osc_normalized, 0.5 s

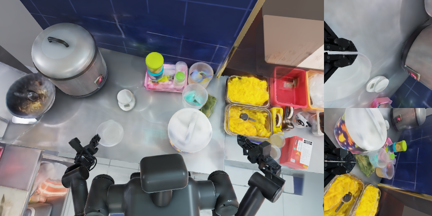R 262 -437 302, 74 32 -59, 38 -92 -2, 0. L 338 407 74, 73 -10 -68, 27 -87 42, 6. Camera 67 3 1452, 31 -2 -95, -3 -100 1

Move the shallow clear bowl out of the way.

[0.000, 0.000, 0.000, 0.000, 0.000, 0.000, 1.00, 0.018, 0.452, 0.008, -0.011, -0.001, 0.100, 1.00]
